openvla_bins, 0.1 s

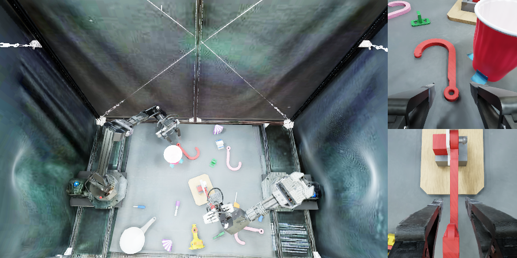R 86 387 1118, -29 -14 95, 92 -30 24, 27. L -101 73 1292, 54 83 17, -77 56 -31, 44. Camera 1240, 1 -44 -90

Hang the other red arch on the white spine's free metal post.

128 128 128 128 128 128 118 128 129 129 128 128 128 186
